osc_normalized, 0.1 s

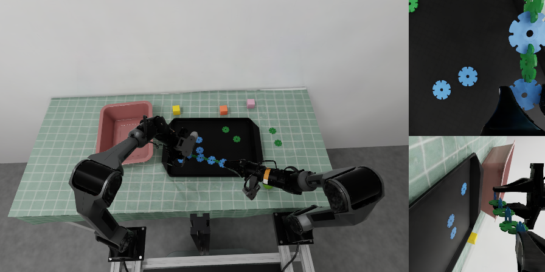R 206 -81 150, 45 84 -29, -1 33 94, 1. L 284 66 104, -4 -41 -91, -90 42 -15, 31. Camera -111 20 932, 49 -3 -87, -8 -100 -1

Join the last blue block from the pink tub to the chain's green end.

[0.000, 0.000, 0.000, 0.000, 0.000, 0.000, 1.00, 0.000, 0.000, 0.000, 0.000, 0.000, 0.000, 0.50]
